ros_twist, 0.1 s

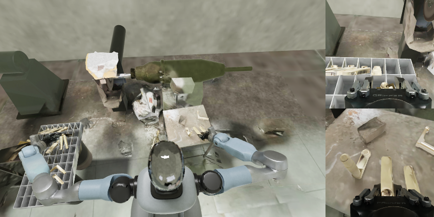R 457 -308 22, 54 28 -79, 46 -89 0, 27. L 458 801 155, 76 -2 -65, 2 -100 5, 46. Camera -150 13 1352, 55 -2 -83, -5 -100 -1

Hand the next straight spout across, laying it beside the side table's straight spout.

right_twist: {linear: {x: 0.000, y: 0.000, z: 0.000}, angular: {x: 0.00, y: 0.00, z: 0.00}}
right_gripper: {position: 0.000}
left_twist: {linear: {x: -0.015, y: -0.009, z: -0.011}, angular: {x: -0.03, y: -0.01, z: 0.06}}
left_gripper: {position: 0.046}
